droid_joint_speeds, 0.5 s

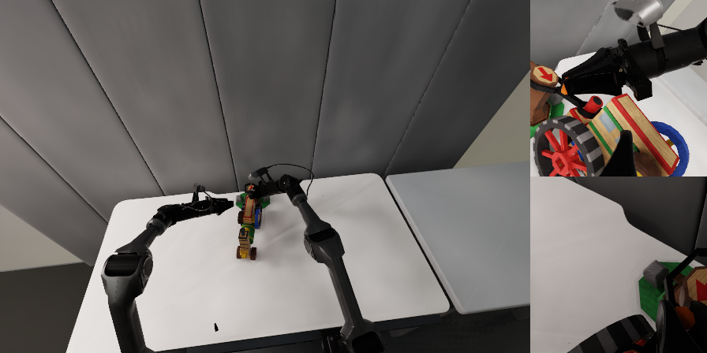R joints 13 152 -140 40 51 -39, 597 -31 129, 42 64 -64, 64 -71 -29, 14. L joints -5 120 -88 -90 59 80, 486 61 222, 33 -91 -26, -67 -42 61, 55. Camera -75 -47 1007, 65 -4 -76, -9 -100 -3

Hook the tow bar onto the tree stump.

[0.00, 0.01, -0.03, -0.01, 0.01, 0.01, 1.00, 0.00, 0.00, 0.00, 0.00, 0.00, 0.00, 0.45]
